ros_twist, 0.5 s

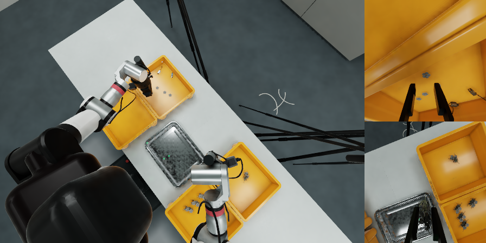R 388 -164 219, 39 -16 -91, -37 -93 0, 22. L 377 412 51, -8 4 -100, 50 87 0, 32. Camera 301 -21 1019, 12 14 -98, 78 -63 0

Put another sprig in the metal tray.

right_twist: {linear: {x: -0.015, y: 0.035, z: -0.074}, angular: {x: 0.03, y: 0.05, z: -0.27}}
right_gripper: {position: 0.007}
left_twist: {linear: {x: 0.000, y: 0.000, z: 0.000}, angular: {x: 0.00, y: 0.00, z: 0.00}}
left_gripper: {position: 0.032}
